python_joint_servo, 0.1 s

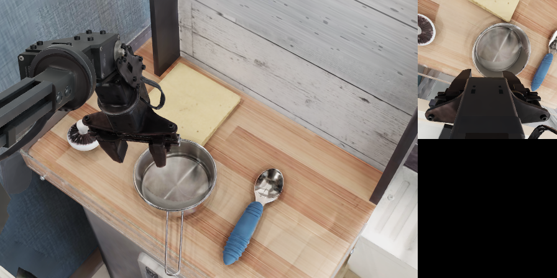R joints 23 -1 33 -7 56 1, 251 84 92, 7 -10 -99, 42 -90 12, 43. Camera 28 -174 620, 44 33 -83, 59 -80 0
arm.servo_j([0.394, -0.014, 0.568, -0.124, 0.973, 0.016])
arm.gripper.move(0.043)

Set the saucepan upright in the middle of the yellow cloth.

arm.servo_j([0.435, 0.014, 0.595, -0.150, 0.926, -0.026])
arm.gripper.move(0.042)
